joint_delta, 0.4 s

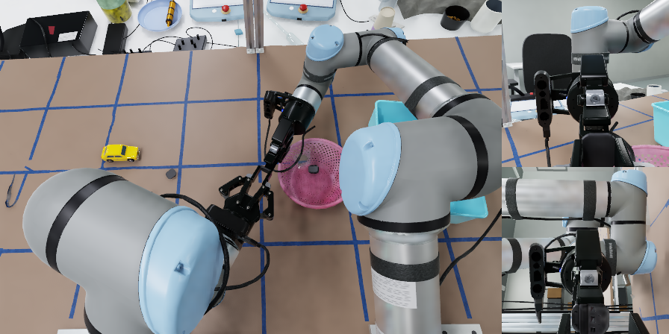R joints 97 -35 56 -23 -55 -89, 465 -28 181, -86 50 -1, 0 -2 -100, 45. L joints -117 -137 -136 91 87 0, 436 -12 188, 87 -50 -1, -50 -87 0, 25. Camera 167 -10 806, 42 4 -91, -2 -100 -5

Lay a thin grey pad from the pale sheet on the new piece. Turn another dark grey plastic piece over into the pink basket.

R503501493515497492501 L500500501499500500475
